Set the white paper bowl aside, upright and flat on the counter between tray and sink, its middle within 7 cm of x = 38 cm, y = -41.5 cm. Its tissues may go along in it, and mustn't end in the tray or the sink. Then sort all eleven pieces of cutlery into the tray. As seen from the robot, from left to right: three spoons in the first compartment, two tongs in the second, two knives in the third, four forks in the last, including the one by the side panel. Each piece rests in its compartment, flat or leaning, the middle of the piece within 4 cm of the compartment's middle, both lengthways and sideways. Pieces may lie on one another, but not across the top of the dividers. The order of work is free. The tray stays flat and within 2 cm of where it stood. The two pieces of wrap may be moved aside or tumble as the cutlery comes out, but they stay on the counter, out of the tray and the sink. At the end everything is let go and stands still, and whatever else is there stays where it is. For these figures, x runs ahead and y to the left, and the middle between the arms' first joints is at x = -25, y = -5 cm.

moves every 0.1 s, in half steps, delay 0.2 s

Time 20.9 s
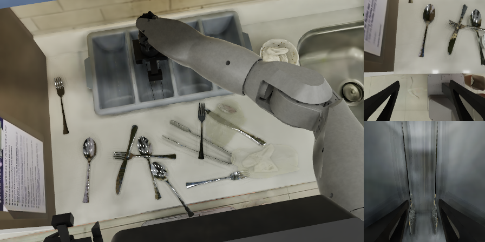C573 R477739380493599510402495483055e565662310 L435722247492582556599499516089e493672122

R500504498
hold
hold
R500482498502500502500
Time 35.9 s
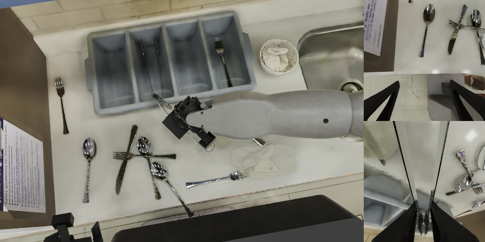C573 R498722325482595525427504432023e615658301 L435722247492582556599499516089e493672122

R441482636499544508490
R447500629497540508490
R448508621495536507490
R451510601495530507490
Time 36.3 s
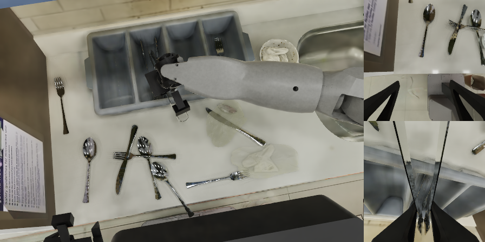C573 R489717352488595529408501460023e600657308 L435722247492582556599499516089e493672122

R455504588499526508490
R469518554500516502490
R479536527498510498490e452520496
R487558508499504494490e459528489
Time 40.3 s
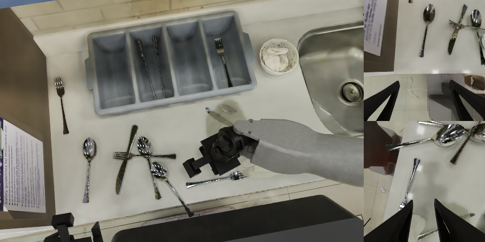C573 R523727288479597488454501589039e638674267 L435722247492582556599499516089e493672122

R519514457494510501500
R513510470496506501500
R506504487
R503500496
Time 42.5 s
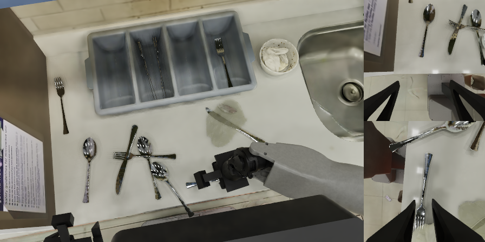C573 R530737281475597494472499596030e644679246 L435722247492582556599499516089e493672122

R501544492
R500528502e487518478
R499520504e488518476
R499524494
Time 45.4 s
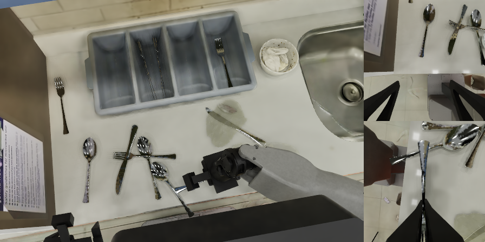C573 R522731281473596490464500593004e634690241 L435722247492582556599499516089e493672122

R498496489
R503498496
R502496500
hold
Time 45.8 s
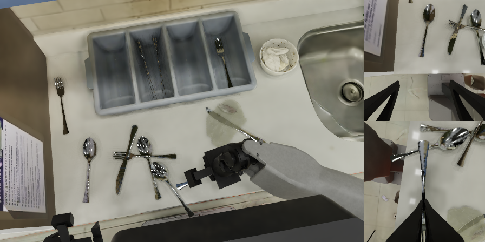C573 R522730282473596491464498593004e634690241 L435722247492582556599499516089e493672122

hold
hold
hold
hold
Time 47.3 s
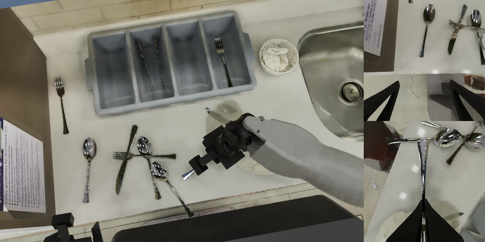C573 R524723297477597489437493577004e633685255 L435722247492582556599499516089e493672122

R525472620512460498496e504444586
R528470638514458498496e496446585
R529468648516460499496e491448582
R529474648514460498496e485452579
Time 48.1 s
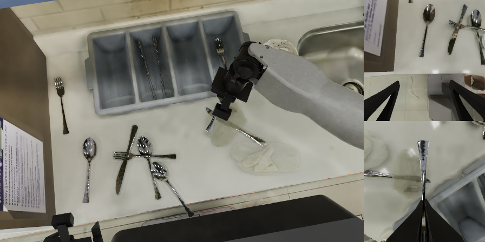C573 R532717338483598492408487537004e630671280 L435722247492582556599499516089e493672122

R516488626506468499496e465454567
R515488622506472499496e465448567
R518482628508470501496e461448567
R516494612508476499496
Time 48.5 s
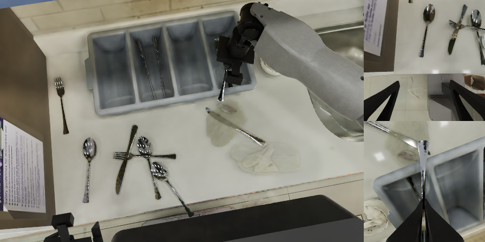C573 R536716361485599492402486514004e622666291 L435722247492582556599499516089e493672122

R511508581505486495496
R499530532499492492496e473480528
R495546507497496491496e482482521
R501556506498498486496
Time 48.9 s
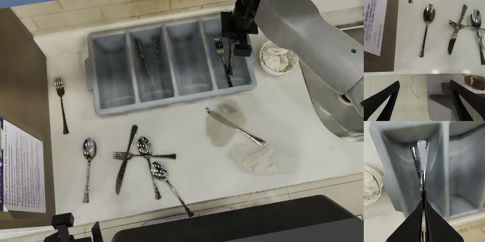C573 R539716380488599494401488498004e615660300 L435722247492582556599499516089e493672122

R506570513497500481496
R501576508497500483496
R492574499498498488496e461506514
R494558497499500494496e480496511
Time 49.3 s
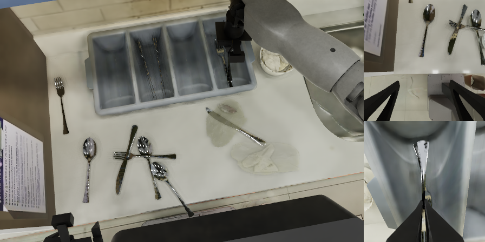C573 R540731381501600491400500496004e608660303 L435722247492582556599499516089e493672122

R503534505
R503502517502504500518
R504496513502502500518
R505498507502502500514e505484509
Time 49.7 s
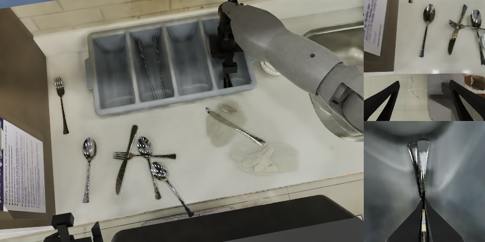C573 R538741379504599489400503495008e604661304 L435722247492582556599499516089e493672122

Re505484509
R505494507
R507494509
R508502503
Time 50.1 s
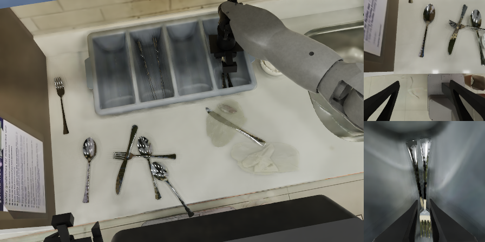C573 R538741380503599490400503494021e604660305 L435722247492582556599499516089e493672122

R504504499
hold
hold
hold
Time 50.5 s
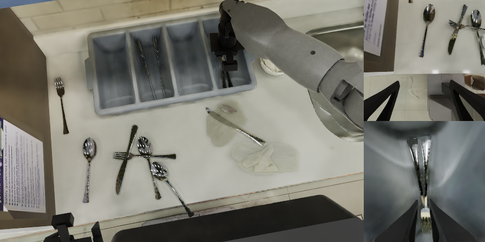C573 R538741380503599490400503495021e604659305 L435722247492582556599499516089e493672122

R501472496
R500446490502498498500
R505422483507494497500
R506410477509490497500
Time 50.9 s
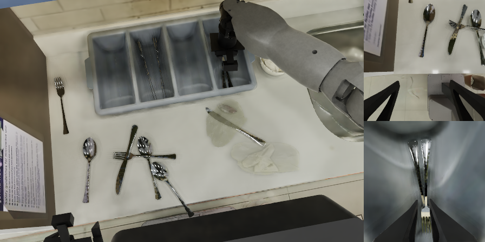C573 R539737379504599490400504495021e607657305 L435722247492582556599499516089e493672122

R514428454511478498518e570450491
R520448436510468500518e578452482
R522470437508470499510
R521484447506474499500
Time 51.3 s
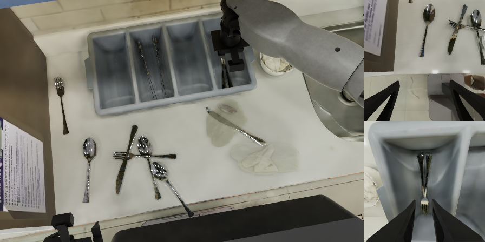C573 R539723372506600497401505484034e616651304 L435722247492582556599499516089e493672122

R513494456504478501500
R507500457502480502500e534478487
R509500457504480503500e534472489
R514490464506480501500
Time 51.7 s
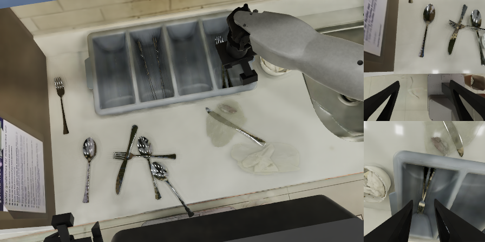C573 R542720361505600502406505466039e628646300 L435722247492582556599499516089e493672122

R514484464508480503500
R514494454506478503500
R516510428503472505500e548480467
R520518414503468505500e554468464
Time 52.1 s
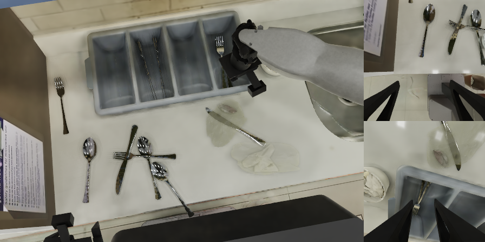C573 R544718355503600508411506455039e634643296 L435722247492582556599499516089e493672122

R528520403505464507500
R527512407508464511500
R530526400504466513500
R534542392500470510500
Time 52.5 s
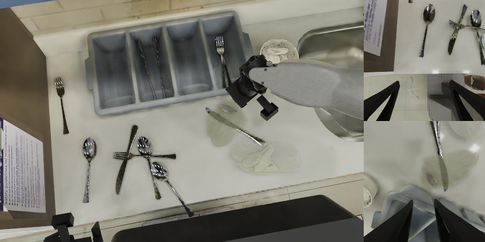C573 R546721336492599514426504432039e646639286 L435722247492582556599499516089e493672122

R528540413499480506500
R518526440499488506500
R506508477499494504500
R501500496
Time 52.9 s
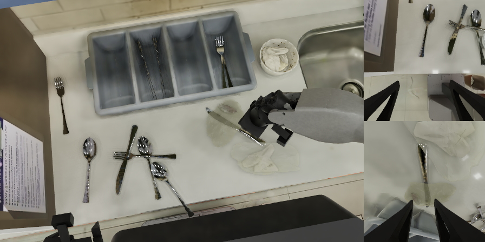C573 R552729319486598511438500422039e654638277 L435722247492582556599499516089e493672122

hold
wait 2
R498518498498498498493
R498538498499498496493
R500554500499500494500
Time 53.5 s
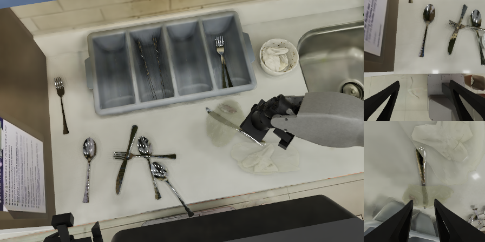C573 R552730318484598511439499421036e655639276 L435722247492582556599499516089e493672122

R497564493497498493500
R497562495e482542501
R496554499e485542495
R499548492
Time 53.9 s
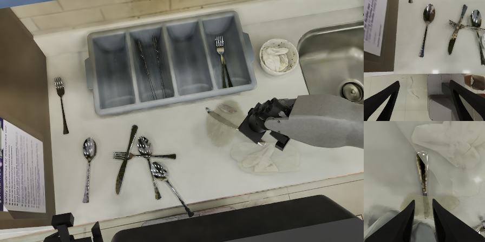C573 R552740319488599511440501420032e652643277 L435722247492582556599499516089e493672122

R500540486
R497524491
R494518499
R496512501500500500468
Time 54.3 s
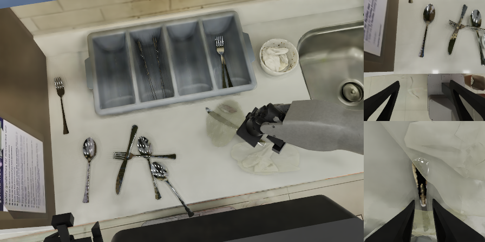C573 R553747317489599509440501420032e651647276 L435722247492582556599499516089e493672122

R495508505502500500468
R494508501500500502483
R494508497500500502485
R495508495500500500485e497512493
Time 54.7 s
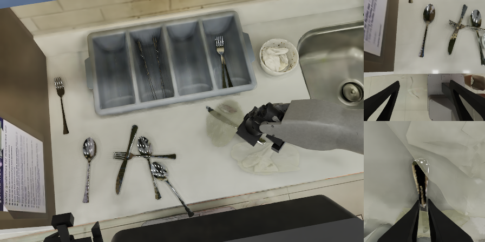C573 R553747319489599510440501420016e650648277 L435722247492582556599499516089e493672122

R497508495500500500485e497514493
R518506503
R538496516
R567496523
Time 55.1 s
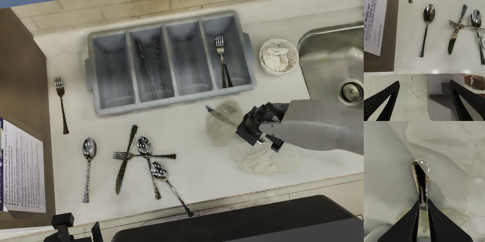C573 R552747319488599510441501419016e651647275 L435722247492582556599499516089e493672122

R593496527
R596496522
R589498512
R561496502e529484460
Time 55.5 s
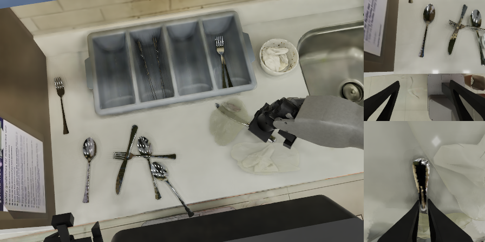C573 R563747322487599509441499419015e655643272 L435722247492582556599499516089e493672122

R542496501e520492467
R543492485
R548490465
R548464467500500500490
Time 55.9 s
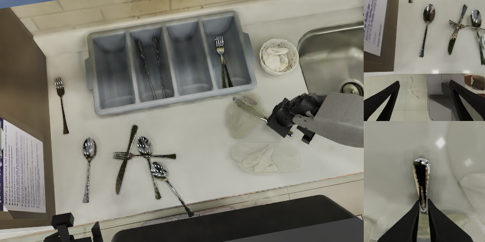C573 R575745324488599511440502420015e661638265 L435722247492582556599499516089e493672122

R544446469504500503490
R524436478507496505490
R514432490509494508490
R506448499507496505490
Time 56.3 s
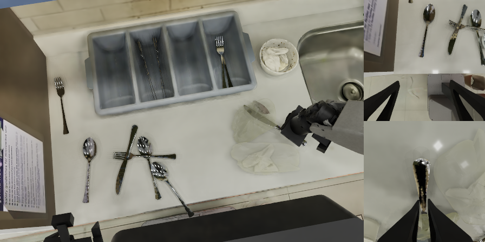C573 R583739316487599510441500419015e667632256 L435722247492582556599499516089e493672122

R502464502505498505490
R502486502
R500494500
hold
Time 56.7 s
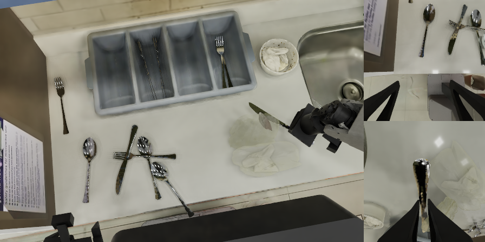C573 R584730315483598513443501418015e670626250 L435722247492582556599499516089e493672122

hold
hold
hold
R504488501502510500490
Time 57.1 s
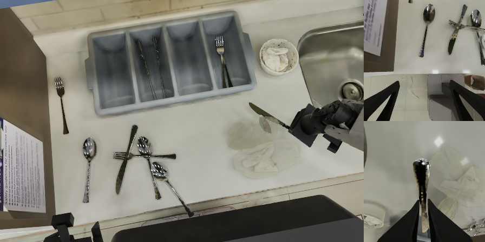C573 R584730315483598513443501418015e671625250 L435722247492582556599499516089e493672122

R509478497502522500490
R506468499502532502490
R502464500500536502490
R475472516498528502490
R453482529498520502490
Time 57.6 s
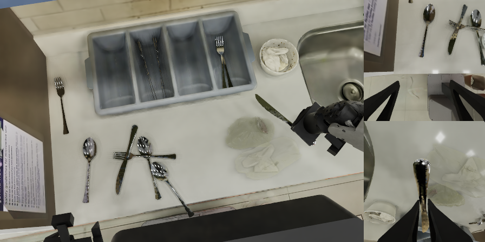C573 R585724316485597518427502432015e671624249 L435722247492582556599499516089e493672122

R430486541498516502490
R422486546495516503490
R421488548495516503490
R421490548496514501490
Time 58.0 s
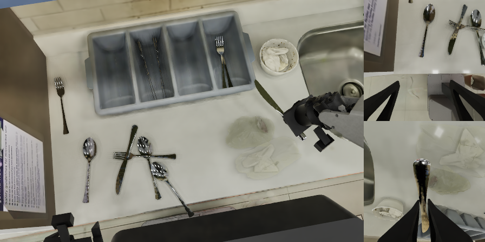C573 R577720322487597519418500443015e668627255 L435722247492582556599499516089e493672122

R422492546495514503490
R419492548497514504490
R423494550497512504490
R421496550497510504490
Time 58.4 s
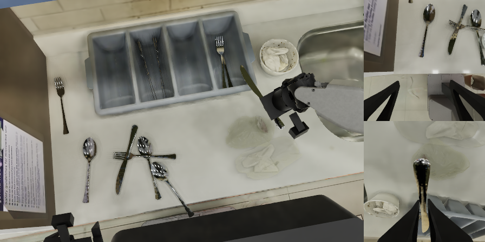C573 R562718332488598517411497455015e659636271 L435722247492582556599499516089e493672122

R421498548497512504490
R421498548498512502490
R419500548495510503490
R417500549497508504490
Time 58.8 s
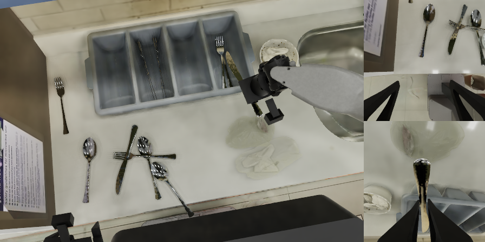C573 R550718340488598516407495463015e649641282 L435722247492582556599499516089e493672122

R419500550497510504490
R419500548497510504490e427510561
R417500549497510504490e426508559
R418496554498510502490
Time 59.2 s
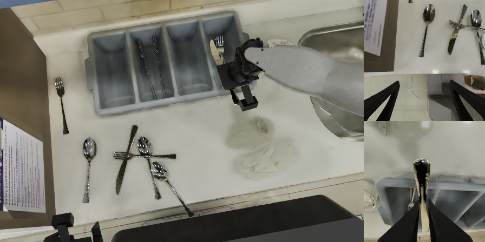C573 R535718350487598514405492470015e637645293 L435722247492582556599499516089e493672122

R416498553498510502490
R415500549497510504490
R425506540497508504490
R436510534496508501490
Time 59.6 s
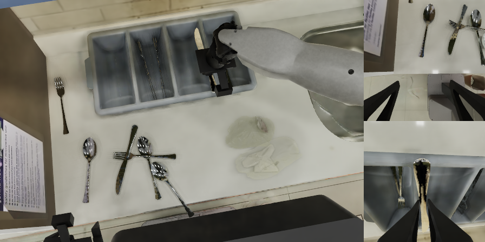C573 R519718362487598513403490480015e621648303 L435722247492582556599499516089e493672122

R463538518493504493490
R481560507492500489490
R490580496490498486490
R497590493488498486490
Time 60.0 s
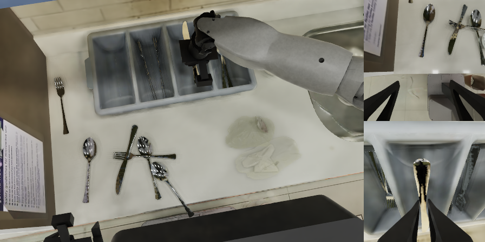C573 R511722367489599512402491484015e610650308 L435722247492582556599499516089e493672122

R495578491491498491490
R493558493
R493530495500498500515
R496512499500498500515
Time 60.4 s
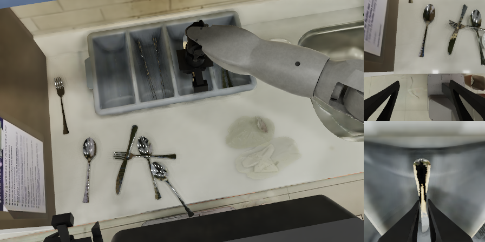C573 R511737367497600506401498484015e602655308 L435722247492582556599499516089e493672122

R498502500500498500513
hold
R496502497
hold
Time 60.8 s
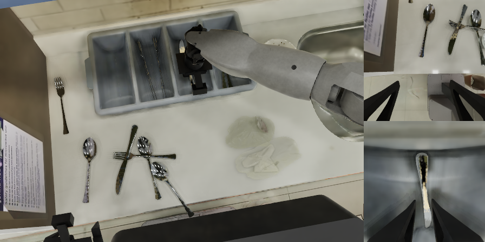C573 R511740367496600506401497484029e601657308 L435722247492582556599499516089e493672122

hold
hold
hold
R503476496496500499500
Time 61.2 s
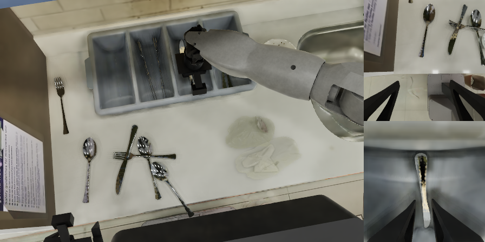C573 R510740366496600506401497483029e601656308 L435722247492582556599499516089e493672122

R505450495494500499500
R496420487494500499511
R494402485496502497511
R474422463501508496506
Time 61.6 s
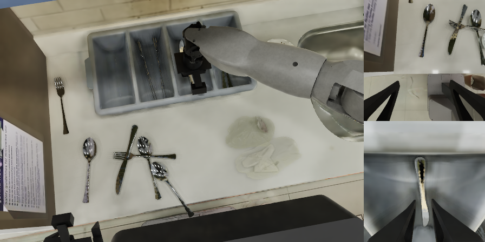C573 R510732364498600502401498483034e602654309 L435722247492582556599499516089e493672122

R454450444505512495500
R428476409505514493500
R408490382506516491500
R394498367505516495500
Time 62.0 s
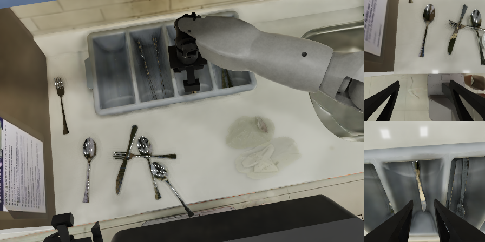C573 R505719358502600505400503491039e601650311 L435722247492582556599499516089e493672122

R394504367506514499500
R403516371506514501500
R408524370504516503500e423528498
R408532368505516505500e420530493
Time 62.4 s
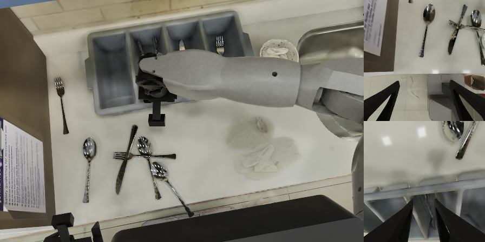C573 R486719334506599510400506504039e589655312 L435722247492582556599499516089e493672122

R407530372507514507500
R413526385505512509500
R427532391503512507500
R452528419501508504500
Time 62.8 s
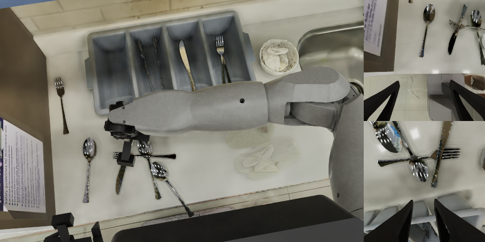C573 R468725310504599514401502517039e574662310 L435722247492582556599499516089e493672122

R467516444501504504500
R486506475
R497500495
hold
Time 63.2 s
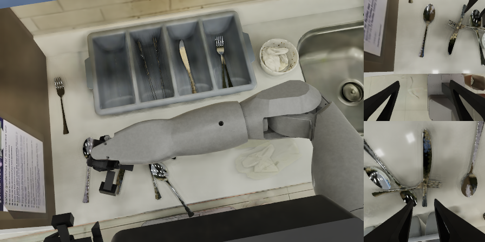C573 R459730295502599515402499521039e564668306 L435722247492582556599499516089e493672122

hold
R503516519498502500490
R506532539496500497490
R511548558496498497494
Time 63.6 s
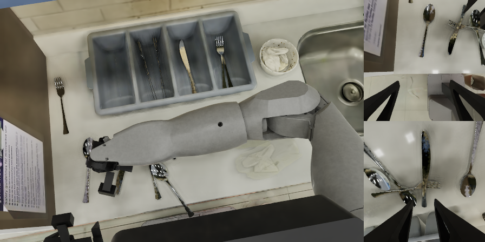C573 R459730295502599516402498521037e564668306 L435722247492582556599499516089e493672122

R516558561494498497500
R514560537
R508560513e504538472
R503546496e501540470
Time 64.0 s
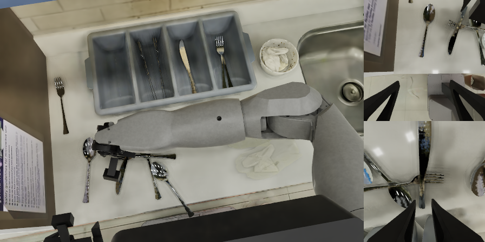C573 R460740308503599514402500521029e565671304 L435722247492582556599499516089e493672122

R502542486
R502528490
R498516498
R496512499500500500471e499518484
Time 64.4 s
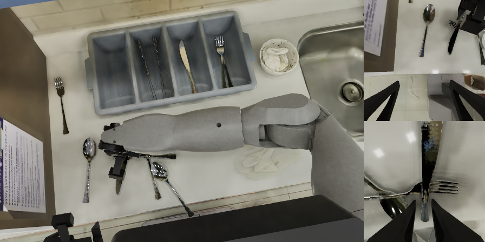C573 R462747307504599512402501521029e566676300 L435722247492582556599499516089e493672122

R495508503502500502471e501520484
R499512494498500500486
R499510492498498502486
R501510494500498502486
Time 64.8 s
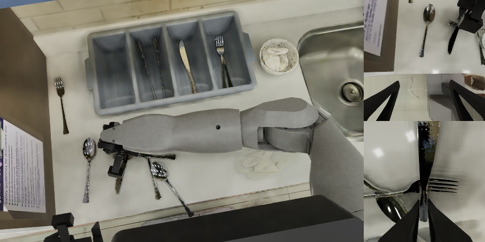C573 R461747308504599513402501522015e566677299 L435722247492582556599499516089e493672122

R501510496
R498484488502498500490
R499460482504498499490e501496504
R502428478509500497490e500484514
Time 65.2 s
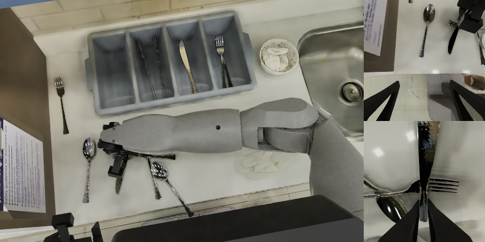C573 R461747307503599514402500521015e566677299 L435722247492582556599499516089e493672122

R499408480512500498490
R498420488512500500490
R499444494510498500490
R500474498e495476517
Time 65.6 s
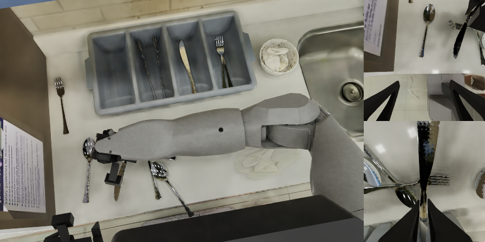C573 R461734303506598519402502521015e566675301 L435722247492582556599499516089e493672122

R500492498e498484512
hold
R496496499
R496498499
